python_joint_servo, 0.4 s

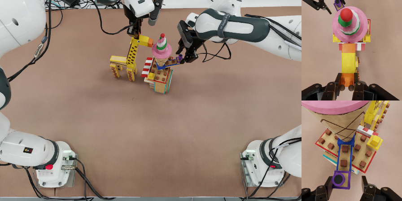R joints 41 9 -7 -119 37 131 -95, 447 -114 218, -14 42 -90, 96 28 -1, 57. L joints -13 15 -39 -84 11 96 54, 445 87 399, 0 0 -100, -96 27 0, 26. Camera -89 23 1038, 35 1 -94, 0 -100 -1
right.servo_j([0.717, 0.158, -0.130, -2.076, 0.647, 2.280, -1.662])
right.gripper.move(0.057)
left.servo_j([-0.226, 0.260, -0.679, -1.471, 0.188, 1.674, 0.943])
left.gripper.move(0.026)

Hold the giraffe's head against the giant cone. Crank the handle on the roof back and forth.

right.servo_j([0.684, 0.365, -0.129, -1.777, 0.561, 2.046, -1.802])
right.gripper.move(0.056)
left.gripper.move(0.000)
